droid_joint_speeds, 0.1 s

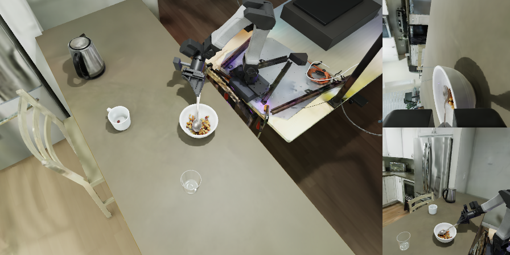R joints -38 87 34 0 -63 40, 301 -28 104, 77 53 -36, -28 -22 -93, 1. Camera 772 551 1094, -30 -40 -86, -80 60 0

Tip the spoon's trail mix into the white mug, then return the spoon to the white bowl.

[0.00, 0.04, -0.03, 0.07, 0.00, -0.01, 1.00]
